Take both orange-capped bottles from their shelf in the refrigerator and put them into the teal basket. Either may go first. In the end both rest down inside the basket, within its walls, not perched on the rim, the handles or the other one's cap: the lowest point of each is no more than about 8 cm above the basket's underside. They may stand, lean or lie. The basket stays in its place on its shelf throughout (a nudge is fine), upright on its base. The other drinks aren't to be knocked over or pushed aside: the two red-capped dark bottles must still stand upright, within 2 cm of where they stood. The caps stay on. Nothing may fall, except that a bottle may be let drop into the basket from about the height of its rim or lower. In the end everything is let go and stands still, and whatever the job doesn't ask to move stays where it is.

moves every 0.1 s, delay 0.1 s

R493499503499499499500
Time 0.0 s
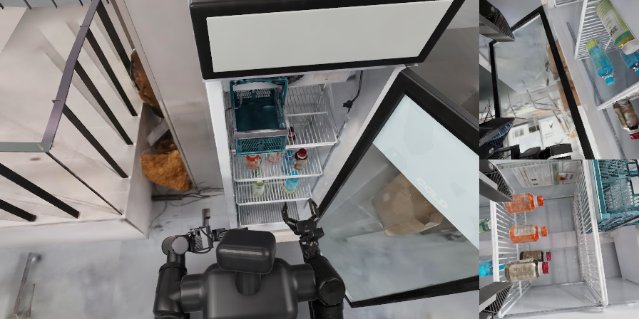C558 R557771368485492598598511516106e568766221 L506813342591532525538411476107e434787254

R485499506498499498500
R467496513496498496485e522510515
R452496519494496495485e528517526
R439491524494494494475
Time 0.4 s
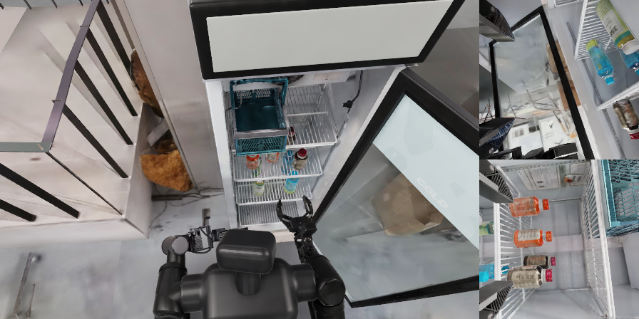C558 R548772373483498599598508517101e571769225 L506813342591532525538411476107e434787254

R437490527494495494482
R445489530496495495482e504534561
R453490533497496496489e505530568
R466493540499497497492
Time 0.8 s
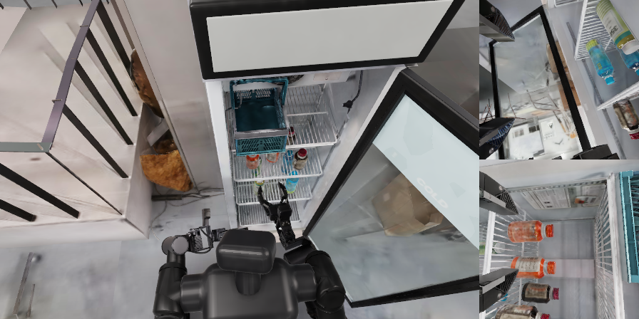C558 R526770385478510597597501522076e573781245 L506813342591532525538411476107e434787254

R475494546
R484499545e495510556
R487499541e503504552
R493500529
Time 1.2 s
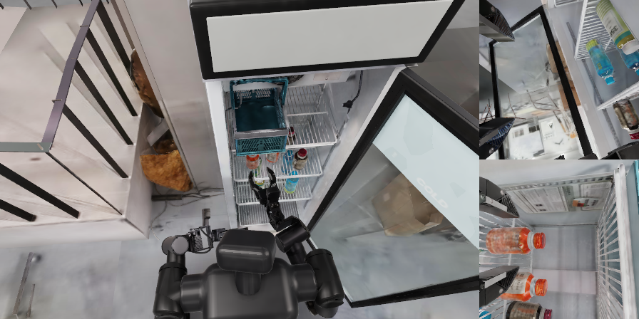C558 R517769402476510597597501524071e571787267 L506813342591532525538411476107e434787254

R494500518
R496501508e506499513
R498501503e508498508
hold
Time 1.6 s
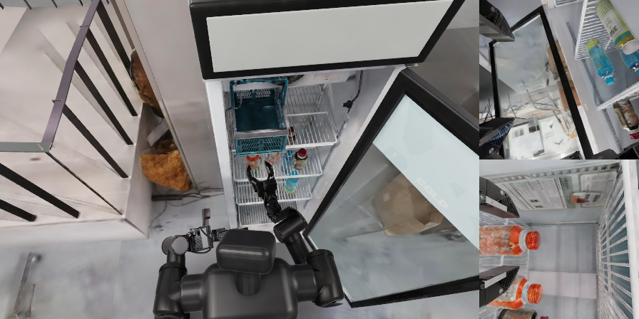C558 R516768409476510597597500524071e572787277 L506813342591532525538411476107e434787254

hold
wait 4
R498499506499499499500
R496499512
R493498526498500499500
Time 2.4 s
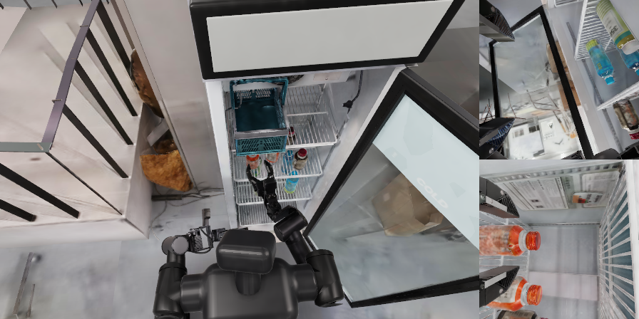C558 R515769410475511596597500525071e573787280 L506813342591532525538411476107e434787254

R490500536497500500500e499493544
R490497537e504490544
R494498533500500498500
R493500521499499499485
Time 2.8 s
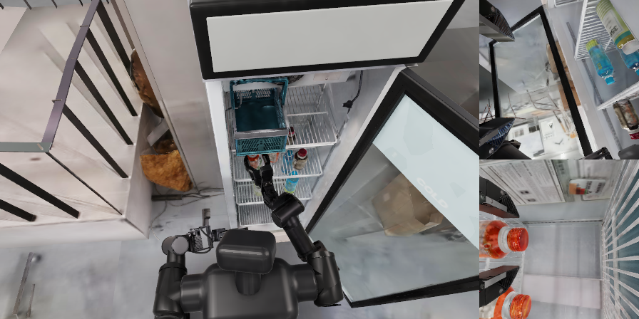C558 R512768423475513596597500525071e572785293 L506813342591532525538411476107e434787254

R495500513499499500485
R497501505500500500460e507496509
R498501501500500500461e508497506
R500501500500500499472
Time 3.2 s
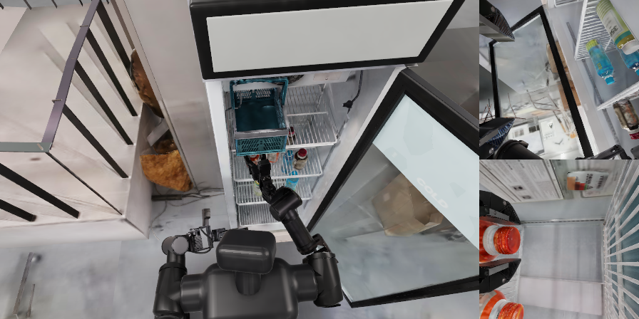C558 R511768428475514596597500525045e572783299 L506813342591532525538411476107e434787254

R501502500500500500483
R501502500500500500484
R501502500499500500484
R500496500
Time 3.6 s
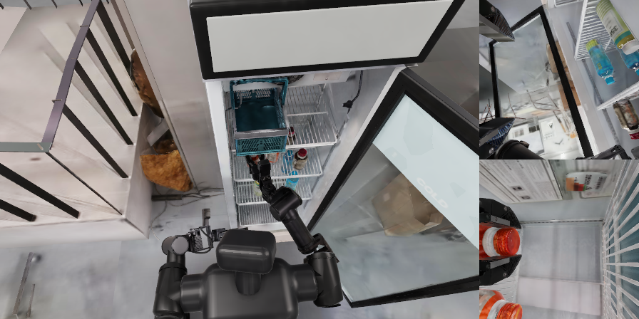C558 R511768428475513596597500525038e573783300 L506813342591532525538411476107e434787254

R500490500
R500490500
R500492501e505497505
R499492501e505497504
